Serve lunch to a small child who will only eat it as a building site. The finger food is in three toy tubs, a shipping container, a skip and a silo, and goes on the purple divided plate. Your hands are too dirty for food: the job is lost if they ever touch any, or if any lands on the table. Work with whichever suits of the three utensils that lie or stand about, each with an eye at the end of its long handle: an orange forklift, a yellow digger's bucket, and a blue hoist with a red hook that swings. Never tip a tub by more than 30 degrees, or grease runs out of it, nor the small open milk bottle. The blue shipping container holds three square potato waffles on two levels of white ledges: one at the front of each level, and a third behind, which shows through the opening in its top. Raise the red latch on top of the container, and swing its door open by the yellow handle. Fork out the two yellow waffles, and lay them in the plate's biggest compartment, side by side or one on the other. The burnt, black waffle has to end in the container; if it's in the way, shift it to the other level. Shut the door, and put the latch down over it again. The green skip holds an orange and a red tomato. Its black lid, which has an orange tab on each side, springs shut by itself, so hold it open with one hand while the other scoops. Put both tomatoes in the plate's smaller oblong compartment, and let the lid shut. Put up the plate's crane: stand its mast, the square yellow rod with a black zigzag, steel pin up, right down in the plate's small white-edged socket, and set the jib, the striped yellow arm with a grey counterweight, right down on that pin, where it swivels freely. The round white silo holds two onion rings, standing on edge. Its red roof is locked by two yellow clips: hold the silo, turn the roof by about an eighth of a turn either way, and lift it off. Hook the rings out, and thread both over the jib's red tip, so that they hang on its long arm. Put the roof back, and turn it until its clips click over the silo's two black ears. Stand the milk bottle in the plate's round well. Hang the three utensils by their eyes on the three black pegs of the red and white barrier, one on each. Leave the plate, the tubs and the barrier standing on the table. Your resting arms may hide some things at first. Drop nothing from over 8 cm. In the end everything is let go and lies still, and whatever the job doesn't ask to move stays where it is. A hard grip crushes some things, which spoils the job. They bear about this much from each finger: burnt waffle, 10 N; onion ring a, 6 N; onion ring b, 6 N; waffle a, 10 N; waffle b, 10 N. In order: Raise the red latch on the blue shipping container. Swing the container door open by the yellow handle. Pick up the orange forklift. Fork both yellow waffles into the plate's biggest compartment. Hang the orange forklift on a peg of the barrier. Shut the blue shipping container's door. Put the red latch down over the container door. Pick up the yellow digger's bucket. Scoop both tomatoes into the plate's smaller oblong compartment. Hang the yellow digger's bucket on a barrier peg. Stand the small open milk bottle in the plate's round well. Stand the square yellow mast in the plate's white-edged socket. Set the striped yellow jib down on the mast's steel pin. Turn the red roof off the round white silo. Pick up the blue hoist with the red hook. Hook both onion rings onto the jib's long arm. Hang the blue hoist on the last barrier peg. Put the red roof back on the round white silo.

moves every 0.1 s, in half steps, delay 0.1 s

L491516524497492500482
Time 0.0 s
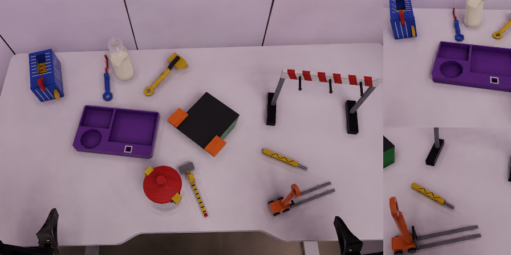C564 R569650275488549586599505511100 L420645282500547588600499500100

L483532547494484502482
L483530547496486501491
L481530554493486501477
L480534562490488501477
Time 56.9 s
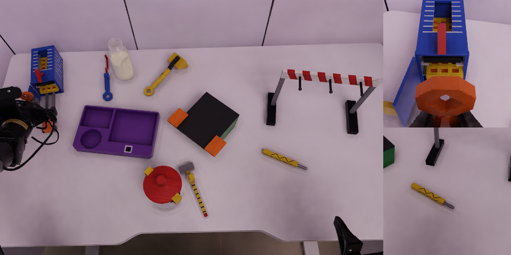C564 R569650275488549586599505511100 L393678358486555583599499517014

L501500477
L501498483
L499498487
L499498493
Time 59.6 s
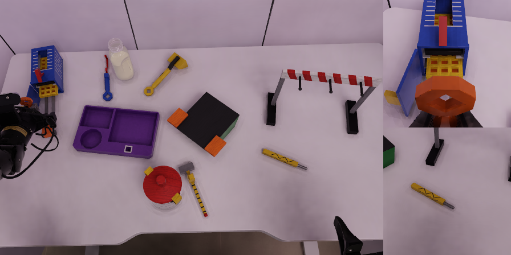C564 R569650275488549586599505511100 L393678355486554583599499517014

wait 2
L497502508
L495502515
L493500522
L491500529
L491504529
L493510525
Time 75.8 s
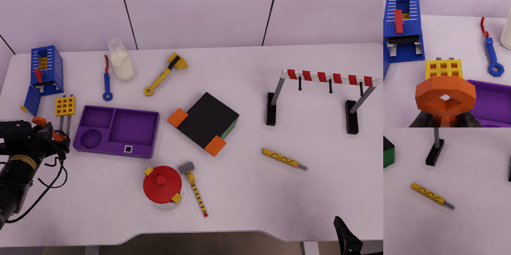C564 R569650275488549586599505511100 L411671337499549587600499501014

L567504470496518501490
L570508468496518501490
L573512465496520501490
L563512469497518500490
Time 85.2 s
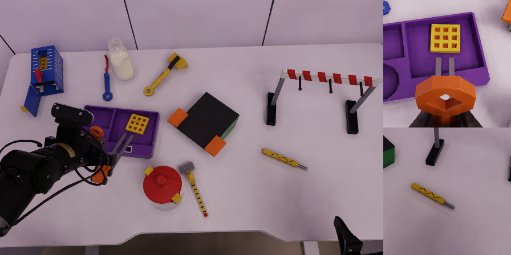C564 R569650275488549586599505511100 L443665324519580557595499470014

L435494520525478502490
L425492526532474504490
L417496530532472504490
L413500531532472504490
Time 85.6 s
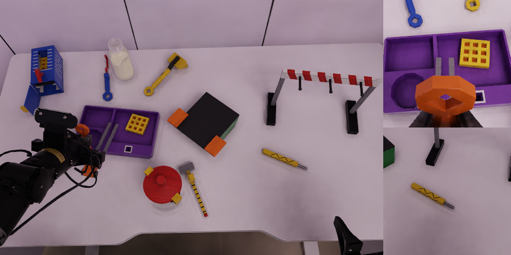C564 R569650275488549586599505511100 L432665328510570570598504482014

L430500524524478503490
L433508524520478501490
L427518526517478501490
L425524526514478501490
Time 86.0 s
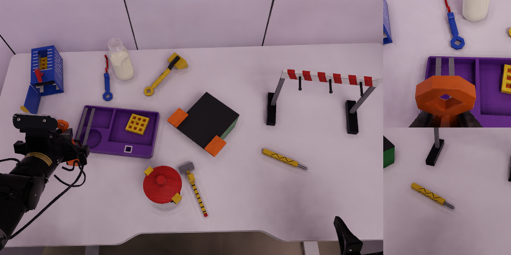C564 R569650275488549586599505511100 L420667332499561579600506496014

L425530526511480501490
L425534526510480499490
L433534524509484498490
L435536523508484493490
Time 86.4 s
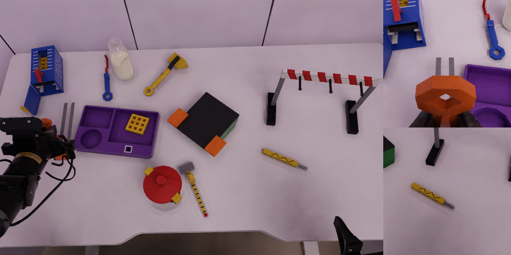C564 R569650275488549586599505511100 L408673337491556582600506507014

L438536520506486492490
L451530517505490493490
L459526514503492495490
L464520516505492496490
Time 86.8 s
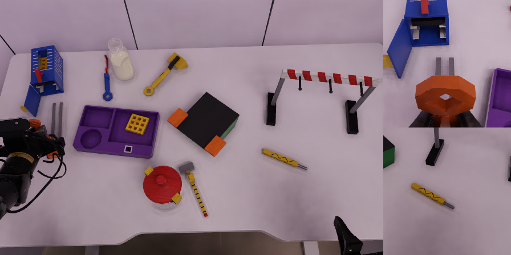C564 R569650275488549586599505511100 L400679340488555583599502513014

L466516516505494496490
L469508516506494498490
L476498521504496499490
L483494523
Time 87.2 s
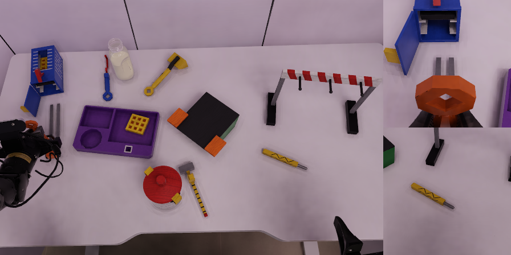C564 R569650275488549586599505511100 L397683342487555583599500515014

L484492522
L486492520
L487494519
L487494519
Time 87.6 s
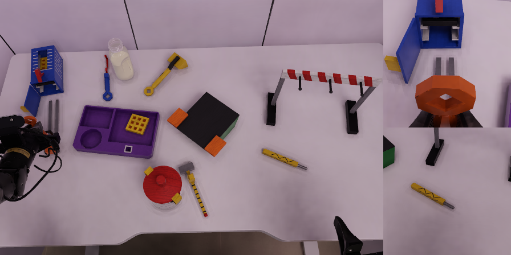C564 R569650275488549586599505511100 L396682345487554583599500515014

L489494512
L490494506
L491496502
L491496502
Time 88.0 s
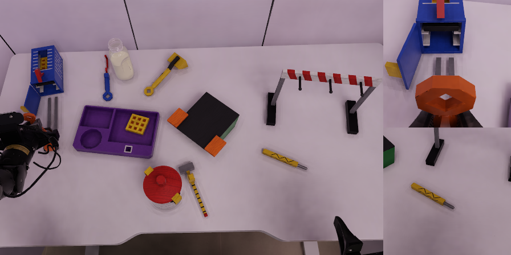C564 R569650275488549586599505511100 L395682346487553584599500515014

L491496502
L491496502
L491496502
L491496502
L493498501
L494500500
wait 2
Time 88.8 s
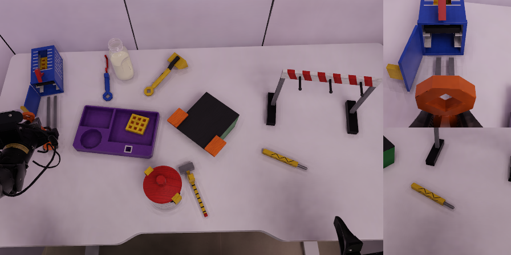C564 R569650275488549586599505511100 L395682346487554583599500516014

L497500508502498499490
L493500517
L491500532
L489496545
L489496552
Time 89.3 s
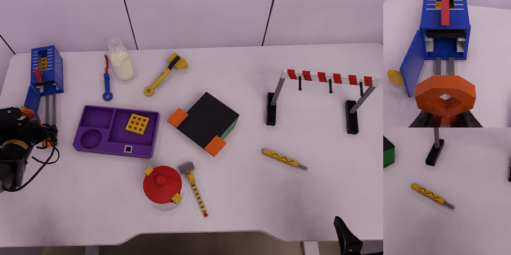C564 R569650275488549586599505511100 L393682351486553584599500517014

L492498555
L493500556
L493500556
L494500551
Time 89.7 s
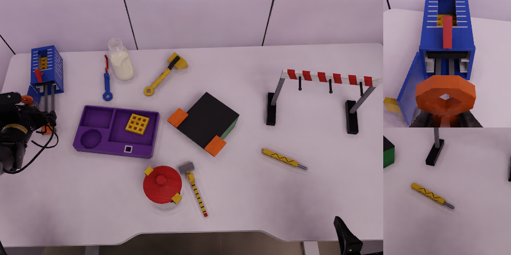C564 R569650275488549586599505511100 L391682362486553584599500517014

L494498548
L496498546
L496498546
L496498546
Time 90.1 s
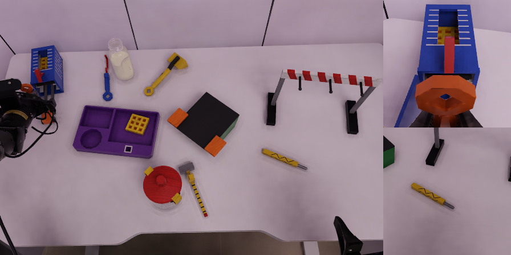C564 R569650275488549586599505511100 L389682370485553583598499518014

L497498545
L499498541
L500498537
L501498531
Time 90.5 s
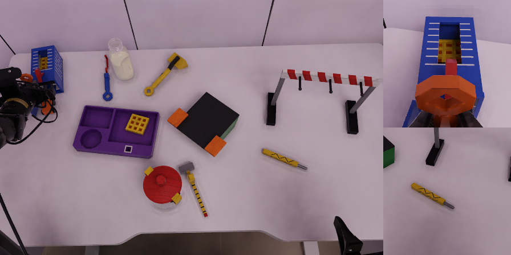C564 R569650275488549586599505511100 L388682376485553583598499518014

L502498527
L503498519
L505496509
L505496503
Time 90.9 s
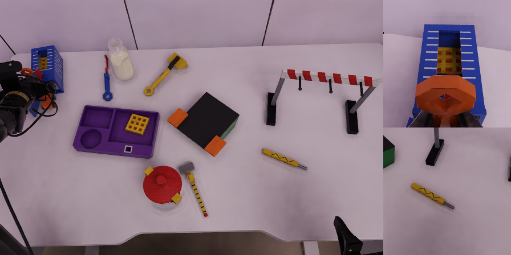C564 R569650275488549586599505511100 L387682379485554583598499518014

L507490502
L505482503
L505476503
L507470502
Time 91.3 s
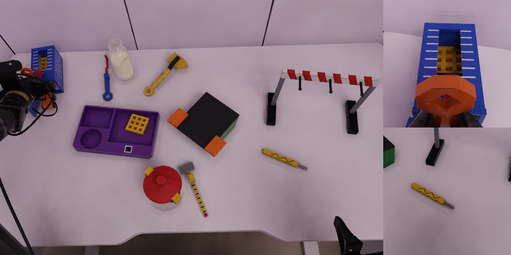C564 R569650275488549586599505511100 L387682379486555582598498518014

L506472500
L504476502
L505480503
L504482502
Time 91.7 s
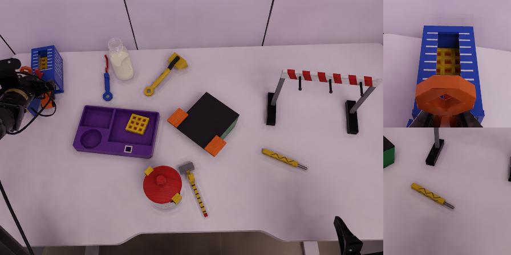C564 R569650275488549586599505511100 L387681379486555582598499518014

L504482502
L504482502
L504482502
L504482502
L504482502
L504486502
L504488502
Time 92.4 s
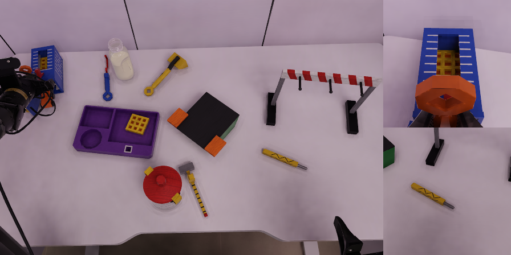C564 R569650275488549586599505511100 L387680379486555583598499518014

L504490502
L504490502
L504488502
L504488502
L504490502
L504488502
L504488502
L504488502
L504490502
L504488502
L504488502
L504488502
L504488502
L504490502
L504488502
L504486502
L504486502
L504486502
L505486503
L503486503
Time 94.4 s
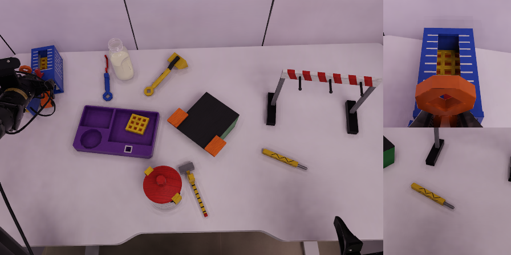C564 R569650275488549586599505511100 L387680379486555582598499518014

L503486503
L504486502
L503488503
L503488503
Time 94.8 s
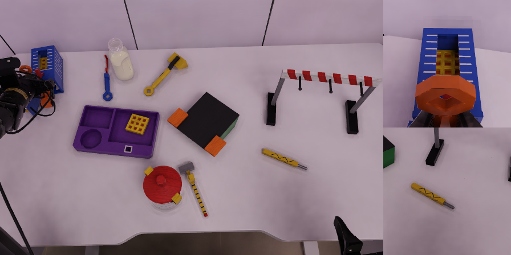C564 R569650275488549586599505511100 L387679379486555583598499518014

L503488503
L503488503
L503488503
L503488503
L504488502
L504488502
L504490502
L501492502
L501492502
L501492502
L501492502
L501492502
L501492502
L501492502
L501492502
L501494502
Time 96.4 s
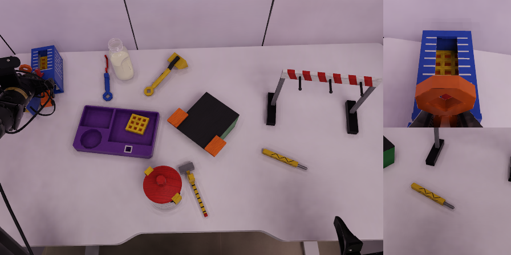C564 R569650275488549586599505511100 L388679379486554583598499517014

L501494502
L501496502
L501496502
L504498489
L506500479
L507502465
L510506457
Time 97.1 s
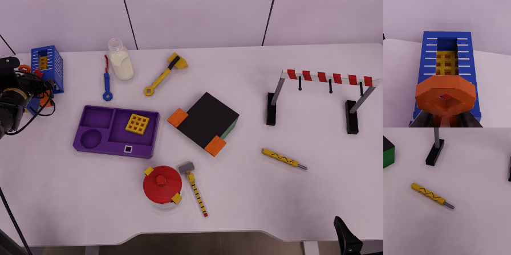C564 R569650275488549586599505511100 L388678377486554583598500517014

L509504452
L507502451
L506502449
L506502449
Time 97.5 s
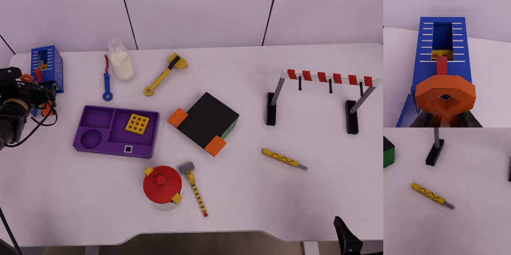C564 R569650275488549586599505511100 L391678369486554583599500516014

L503504452
L503504458
L502502466
L501502477
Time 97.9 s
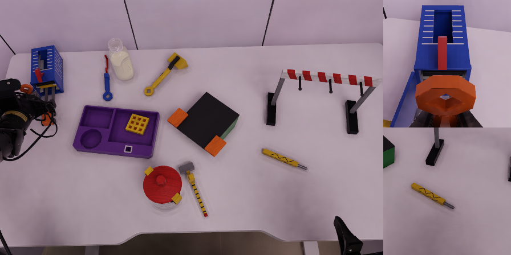C564 R569650275488549586599505511100 L392678363487554583599500516014

L500502482
L498502480
L499504477
L500504476
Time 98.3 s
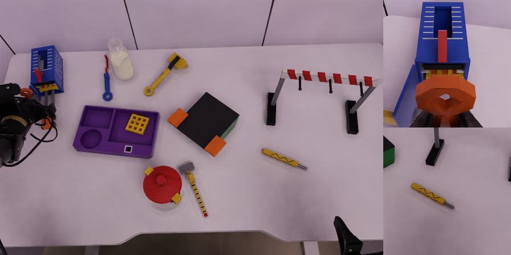C564 R569650275488549586599505511100 L392678360486554583599499517014

L501504477
L500504482
L498502489
L498502491
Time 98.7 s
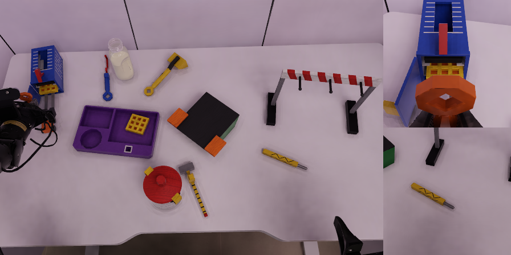C564 R569650275488549586599505511100 L392678358486554583599499517014

L498502494
L499504493
L499504493
L498504494
L499504496
L499504496
L499504496
L499504496
L499504496
L499504496
L499504496
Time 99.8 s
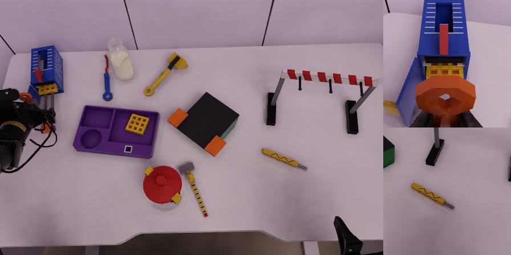C564 R569650275488549586599505511100 L392678358486553583599499517014

L499504496
L500504497
hold
hold
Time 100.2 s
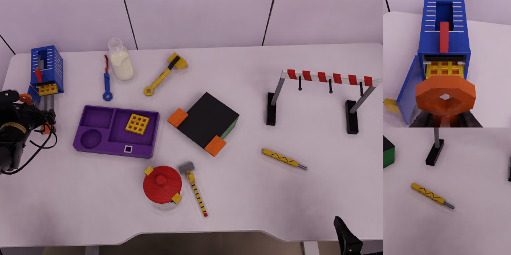C564 R569650275488549586599505511100 L392678357486553583599499517014

hold
L501502489
L501502477
L505502466502498499490
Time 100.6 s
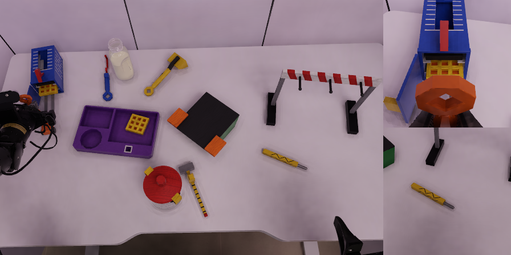C564 R569650275488549586599505511100 L393679355486554583599499517014

L507500462
L510500460
L507502457504500502490
L509496455
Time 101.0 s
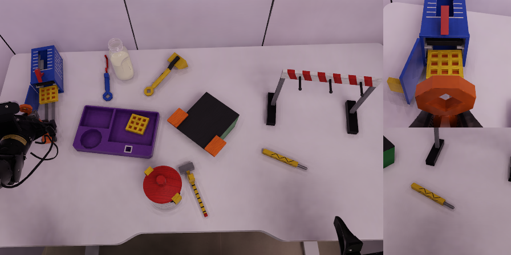C564 R569650275488549586599505511100 L394679347486553584598499517014

L510492454
L534474460503508500490
L559460464503516500490
L574458469500522500490
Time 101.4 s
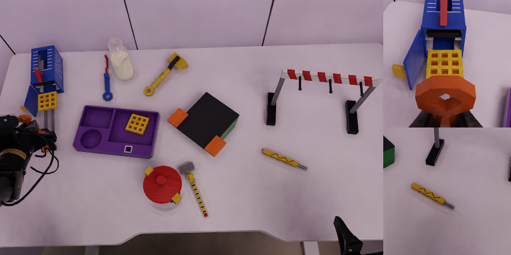C564 R569650275488549586599505511100 L398675341488550586599499515014

L581468469497522500490
L568480472494518500490
L570490471494518500490
L574496469497520500490
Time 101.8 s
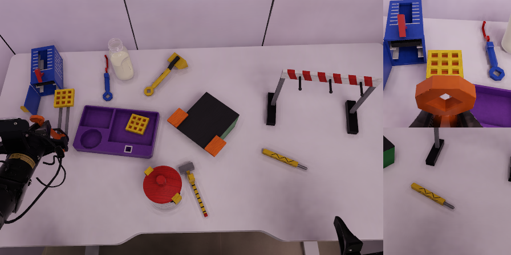C564 R569650275488549586599505511100 L412668337500549587600499501014

L568500472497518500490
L570504471497520500490
L573508471496520501490
L567510473497518500490
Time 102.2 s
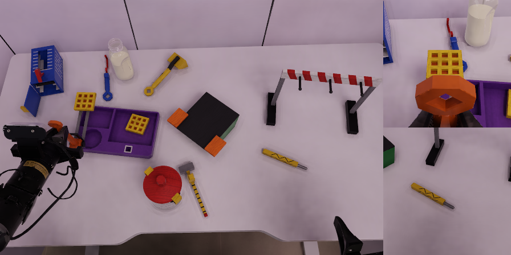C564 R569650275488549586599505511100 L423668333510548587599499490014

L561514473496516501490
L558518476497514500490
L539516481496510501490
L536516484497510503490
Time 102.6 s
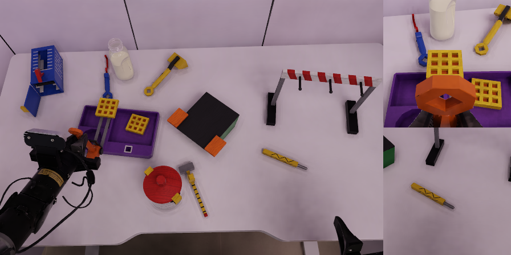C564 R569650275488549586599505511100 L434670329518549586598499480014

L538514485498510501490
L539514484498510501490
L525510489500506500490
L523506493500506500490
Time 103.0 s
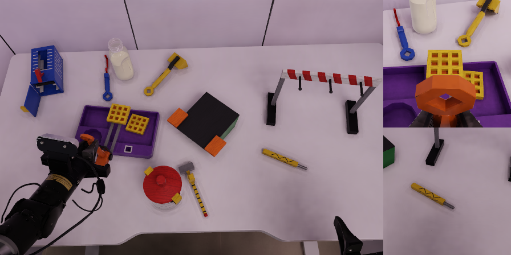C564 R569650275488549586599505511100 L438672327521549584597499476014

L522506494500506500490
L523508493500508500490
L522508494500506500490
L522510494497506500490
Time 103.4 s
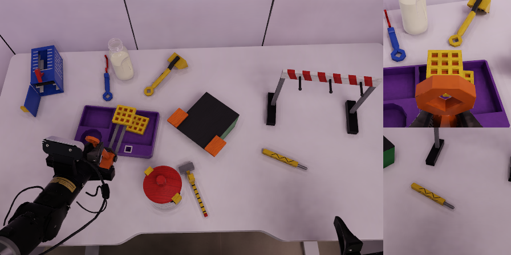C564 R569650275488549586599505511100 L441672326524548584596499473014

L520512493497506500490
L520512493497506500490
L514512495
L509510498
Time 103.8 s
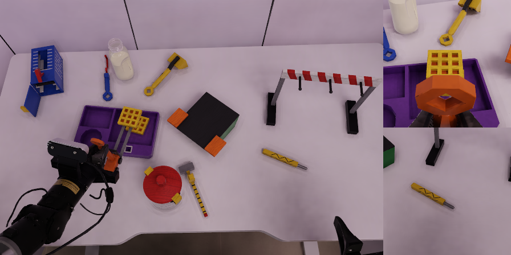C564 R569650275488549586599505511100 L444673325526548584596498471014

L507508499
L507506499
L506506500
L504508499
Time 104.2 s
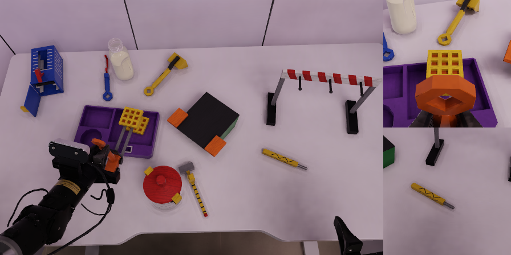C564 R569650275488549586599505511100 L444673325526548584596499471014

L504508499
L504506499
L504506499
L504508499
L504508499
L504506499
L504506499
L504508499
L504506499
L504506499
L504508499
L504508499
L504506499
L504506499
L504508499
L504508499
L504506499
L504506499
L504508499
L504508499
L509502511487504506490
L511496522475504508490
L515490532462504512490
L516488536457504514490
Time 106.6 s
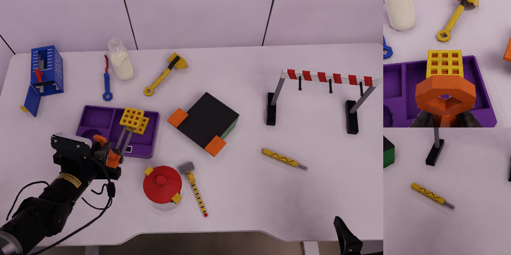C564 R569650275488549586599505511100 L446671329525559577595498470014

L513494536455504515490
L509498535457502514490
L509500532461502513490
L509498529465502512490
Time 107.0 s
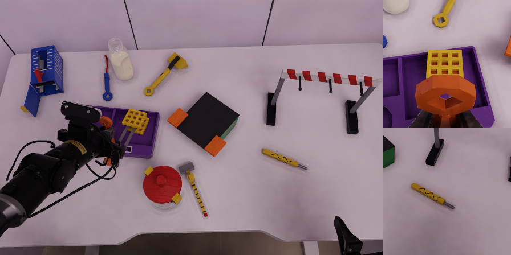C564 R569650275488549586599505511100 L448669335522573564595498469014

L508496525470502511490
L507496523471502509490
L507494523472504511490
L507494523472504511490
